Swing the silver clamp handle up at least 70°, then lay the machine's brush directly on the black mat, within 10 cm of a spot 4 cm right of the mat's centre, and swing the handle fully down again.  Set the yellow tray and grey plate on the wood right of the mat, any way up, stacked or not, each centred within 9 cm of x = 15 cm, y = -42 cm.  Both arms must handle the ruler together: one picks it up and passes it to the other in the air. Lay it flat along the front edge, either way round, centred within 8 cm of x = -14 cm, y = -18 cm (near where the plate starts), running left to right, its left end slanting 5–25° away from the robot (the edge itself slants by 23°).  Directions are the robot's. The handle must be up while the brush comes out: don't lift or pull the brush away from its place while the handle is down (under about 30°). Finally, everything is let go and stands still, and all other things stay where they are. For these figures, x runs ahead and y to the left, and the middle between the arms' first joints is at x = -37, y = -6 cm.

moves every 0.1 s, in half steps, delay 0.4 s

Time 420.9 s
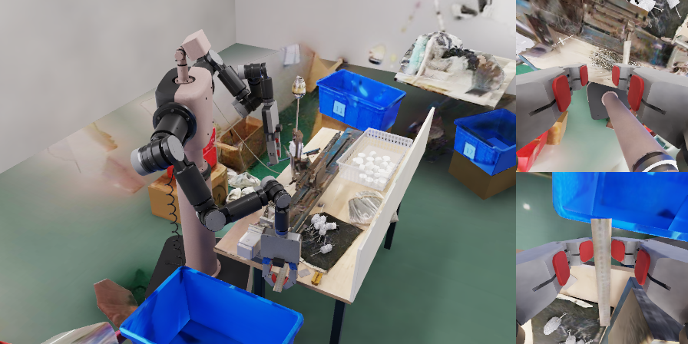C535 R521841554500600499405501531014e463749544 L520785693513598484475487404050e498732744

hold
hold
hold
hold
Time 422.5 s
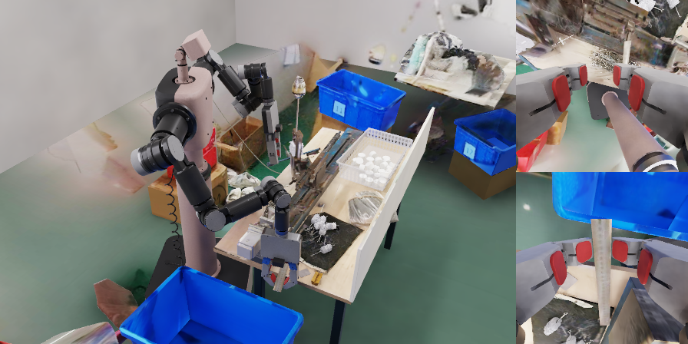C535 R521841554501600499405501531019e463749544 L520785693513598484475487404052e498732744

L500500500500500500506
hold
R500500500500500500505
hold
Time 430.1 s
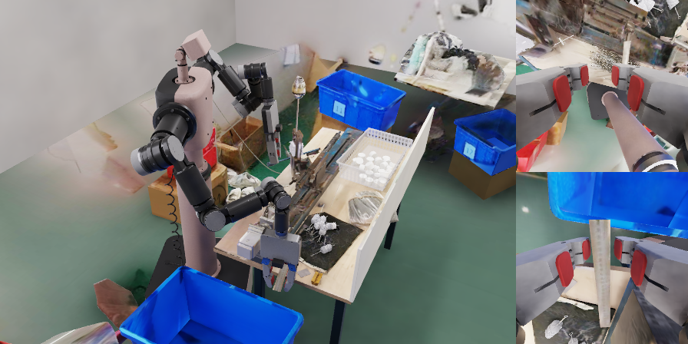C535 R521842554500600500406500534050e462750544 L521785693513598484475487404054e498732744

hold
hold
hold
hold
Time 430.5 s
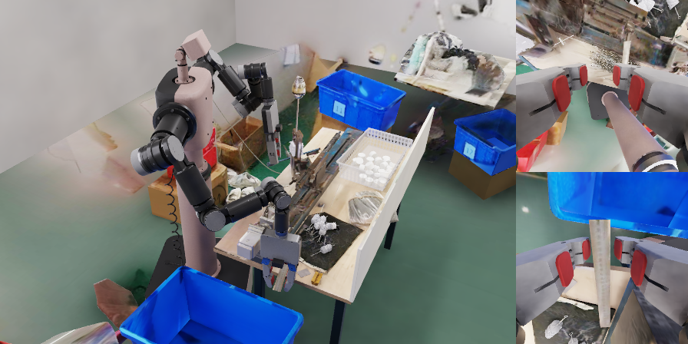C535 R521842554500600500406500534050e462750544 L521785693513598484475487404051e498732744

L500500500500500500507
hold
hold
hold
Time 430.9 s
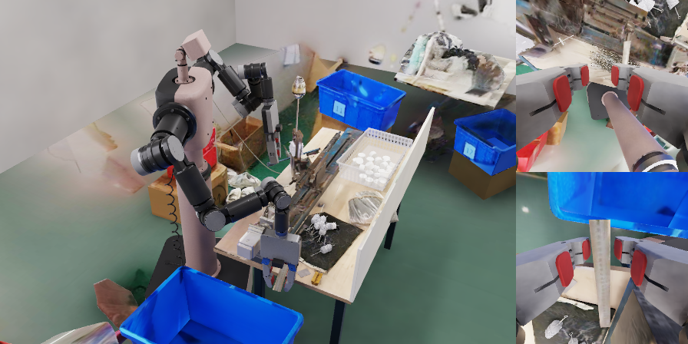C535 R521842554500600500406500534050e462750544 L521785693513598484475487404056e498732744

hold
hold
hold
L500500500500500500506
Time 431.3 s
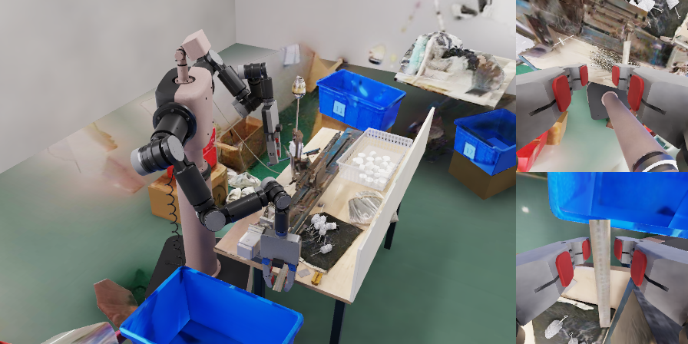C535 R521842554500600500406500534050e462750544 L521785693513598484475487404053e498732744

hold
hold
hold
hold
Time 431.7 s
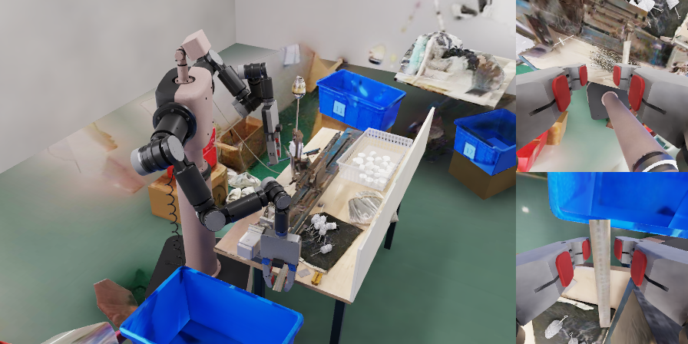C535 R521842554500600500406500534050e462750544 L521785693513598484475487404050e498732744

L500500500500500500506
hold
L500500500500500500505
hold
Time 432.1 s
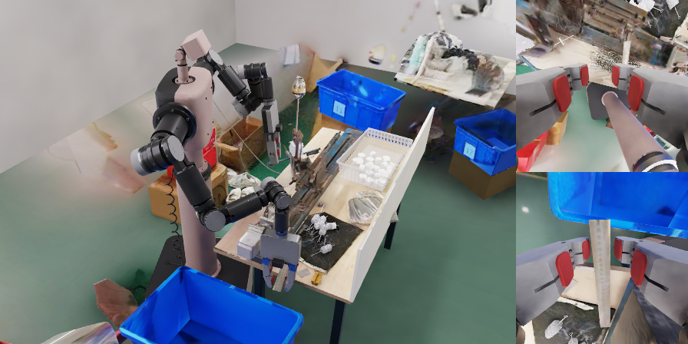C535 R521842554500600500406500534050e462750544 L521785693513598484475487404055e498732744

hold
hold
hold
L500500500500500500505
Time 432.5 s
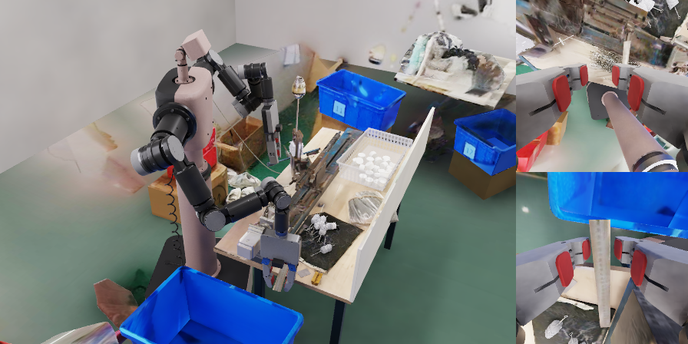C535 R521842554500600500406500534050e462750544 L521785693513598484475487404053e498732744

hold
hold
hold
hold
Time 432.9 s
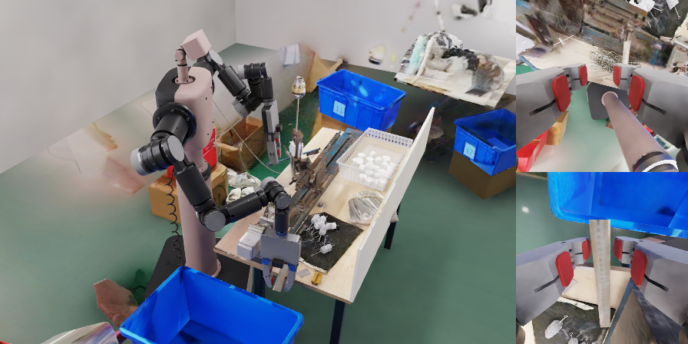C535 R521842554500600500406500534050e462750544 L521785693513598484475487404051e498732744

L500500500500500500506
R500500500500500500490
R500500500500500500490
hold
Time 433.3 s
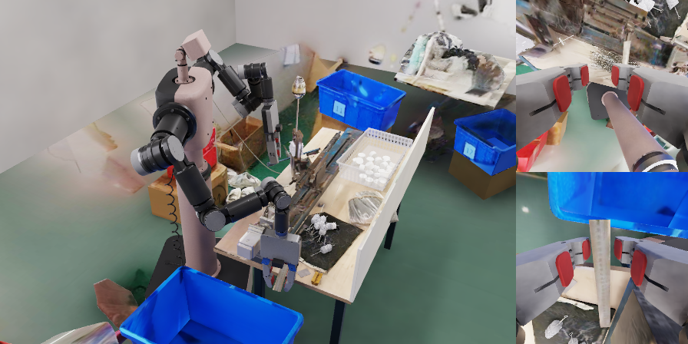C535 R521842554500600500406500534050e462750544 L521785693513598484475487404055e498732744

hold
L500500500500500500505
L500500500
L499502502502500501505
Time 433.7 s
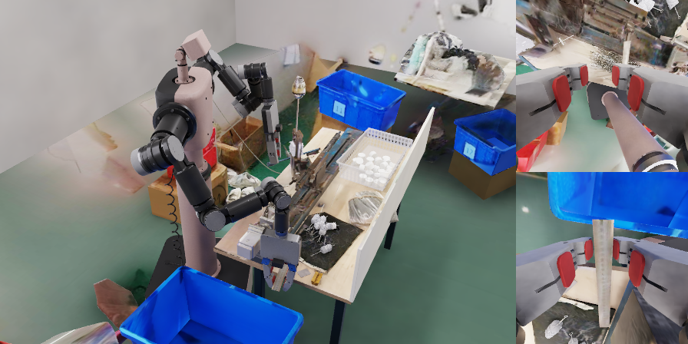C535 R521842554500600500406500534041e462750544 L521785693513598484475487404052e498732744

L500500500
hold
hold
hold
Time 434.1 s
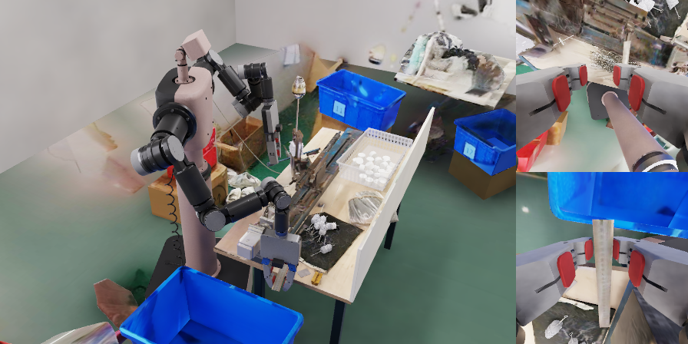C535 R521842554500600500406500534040e462750544 L520785693513598484475488404052e498732744

L500500500500500500506
hold
hold
hold
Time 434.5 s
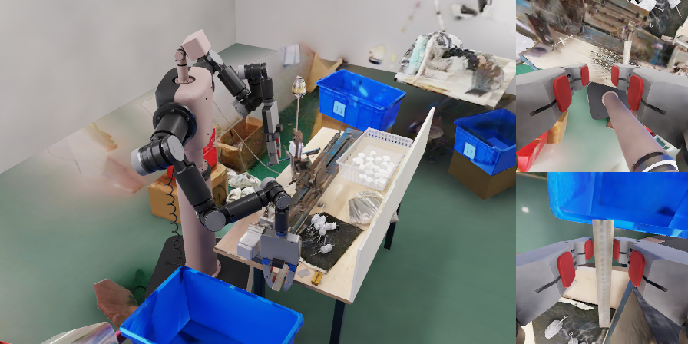C535 R521842554500600500406500534040e462750544 L521785693513598484475488404056e498732743

hold
L502500501500500500506
hold
hold
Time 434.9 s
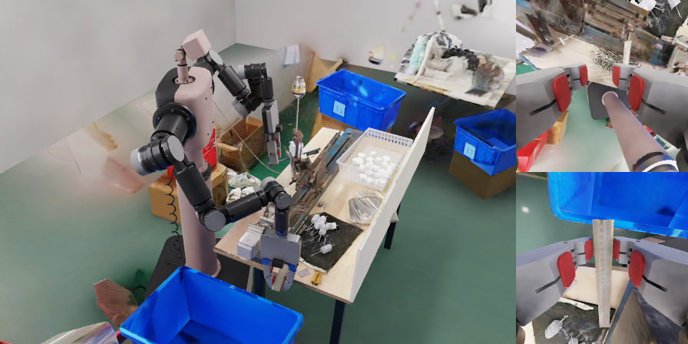C535 R521842554500600500406500534040e462750544 L521785693513598484475488404050e498732743

hold
hold
L500500500500500500505
hold
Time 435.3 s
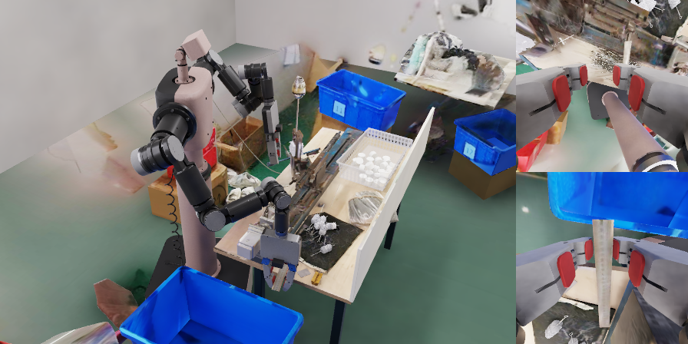C535 R521842554500600500406500534040e462750544 L521785693513598484476488404052e498732743

L500500500500500500506
hold
hold
hold
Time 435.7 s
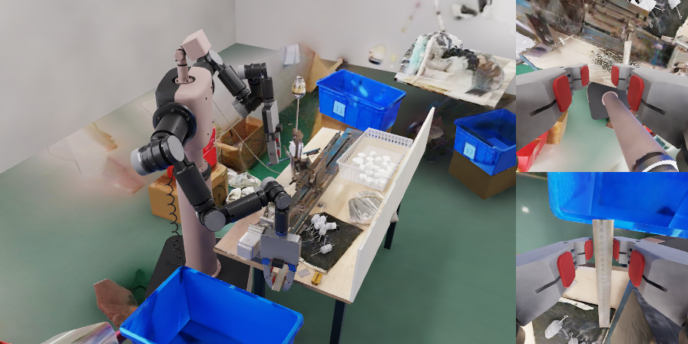C535 R521842554500600500406500534040e462750544 L521785693513598484476488404055e498732743

hold
L500500500500500500506
hold
hold
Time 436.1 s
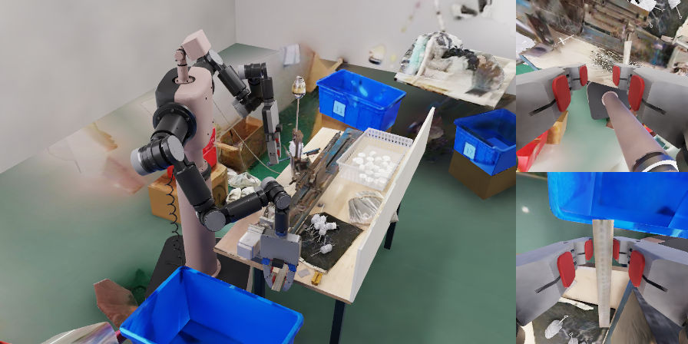C535 R521842554500600500406500534040e462750544 L521785693513598484476488404050e498732743

hold
hold
L500500500500500500506
hold
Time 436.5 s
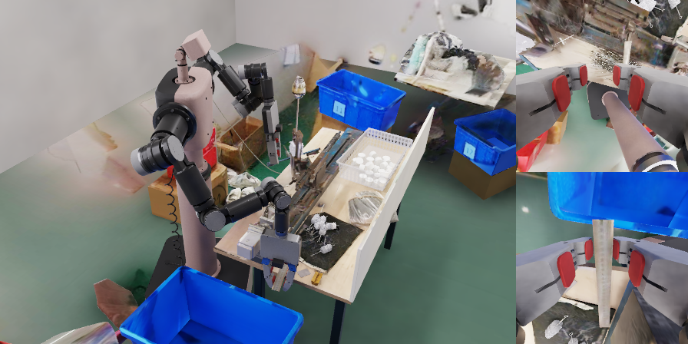C535 R521842554500600500406500534040e462750544 L521785693513598484476488404053e498732743

hold
hold
hold
hold
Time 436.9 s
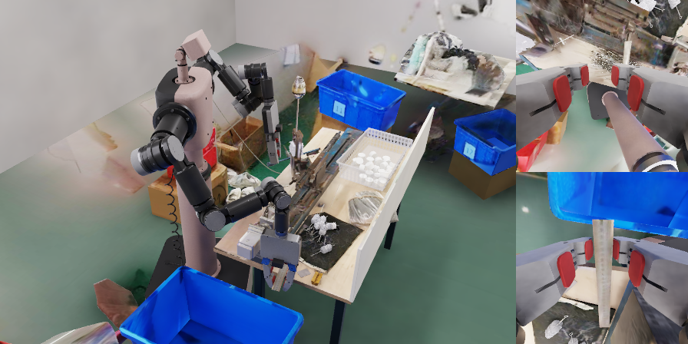C535 R521842554500600500406500534040e462750544 L521785693513598484476488404056e498732743

hold
L500500500500500500505
hold
R500500500500500500491
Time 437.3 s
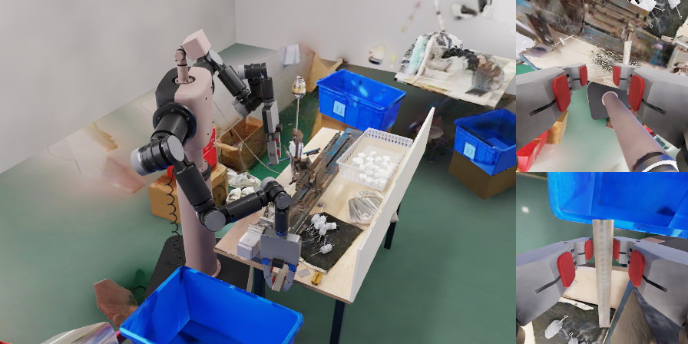C535 R521842554500600500406500534040e462750544 L521785693513598484476488404049e498732743

R500500500500500500491
hold
L500500500500500500507
hold
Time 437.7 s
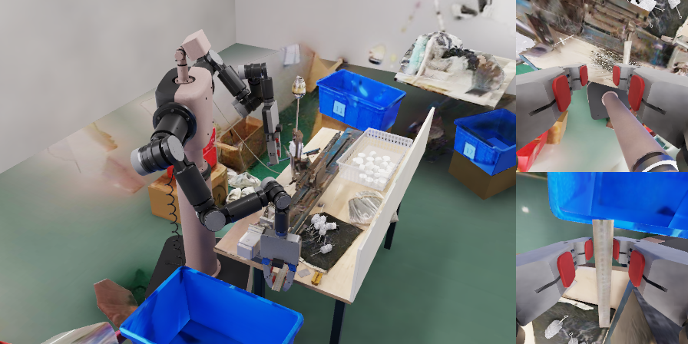C535 R521842554500600500406500534031e462750544 L521785693513598484476488404054e498732743

hold
hold
hold
L500500500500500500506
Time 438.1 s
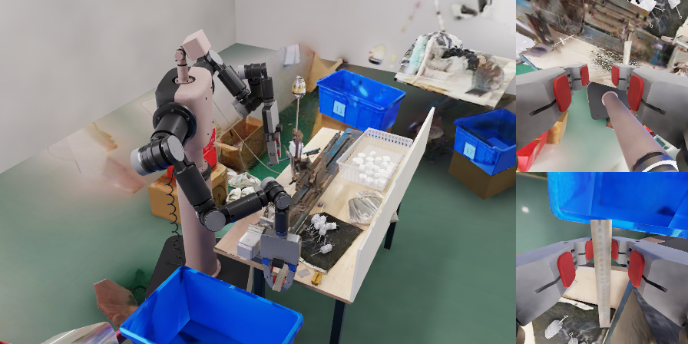C535 R521842554500600500406500534032e462750544 L521785693513598484476488404055e498732743

hold
L500500500500500500505
hold
hold
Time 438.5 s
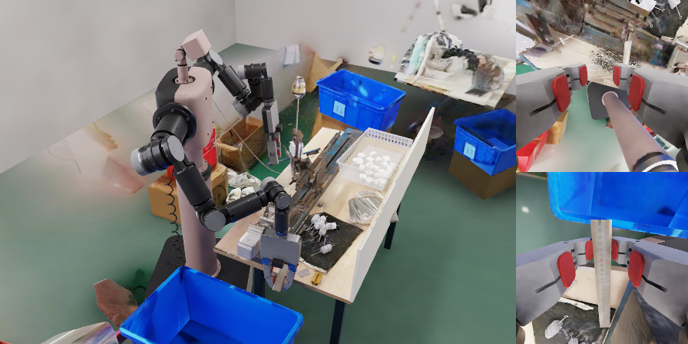C535 R521842554500600500406500534032e462750544 L521785693513598484476488404049e498732743

hold
hold
L500500500500500500506
hold
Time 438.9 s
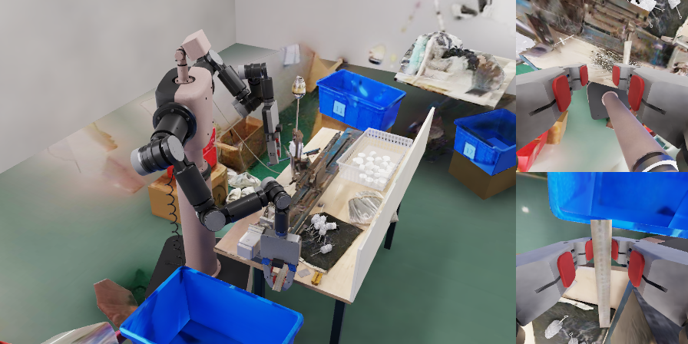C535 R521842554500600500406500534032e462750544 L521785693513598484476488404055e498732743

hold
hold
hold
L500500500500500500506
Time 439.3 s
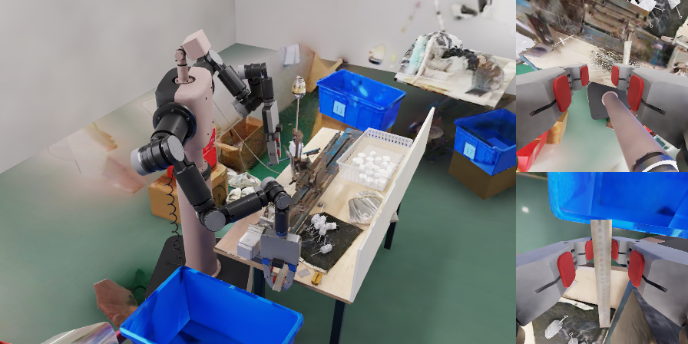C535 R521842554500600500406500534032e462750544 L521785693513598484476488404055e498732743

hold
hold
hold
hold
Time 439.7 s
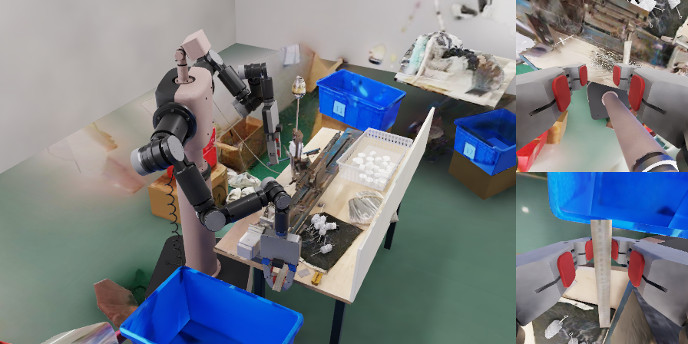C535 R521842554500600500406500534032e462750544 L521785693513598484476488404049e498732743

hold
hold
L500500500500500500507
hold
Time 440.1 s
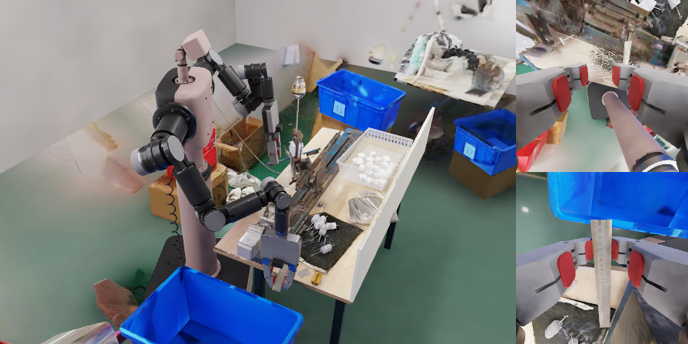C535 R521842554500600500406500534032e462750544 L521785693513598484476488404055e498732743

hold
hold
hold
L500500500500500500506
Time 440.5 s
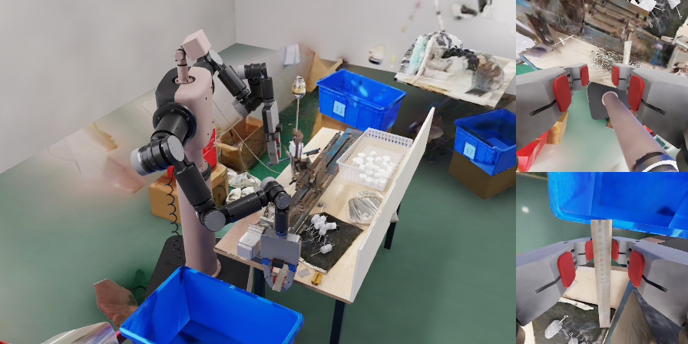C535 R521842554500600500406500534032e462750544 L521785693513598484476488404055e498732743

hold
L500500500500500500505
hold
hold
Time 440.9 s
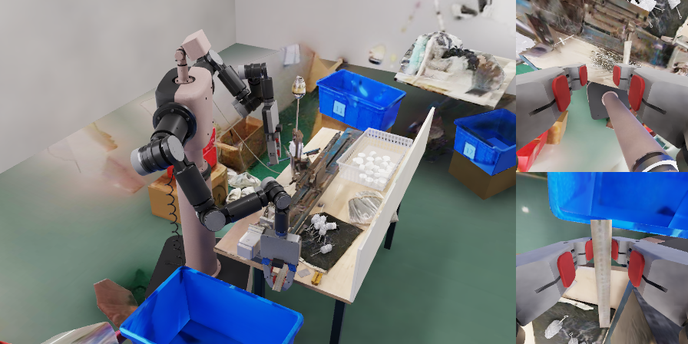C535 R521842554500600500406500534032e462750544 L521785693513598484476488404049e498732743

hold
hold
L500500500500500500507
hold
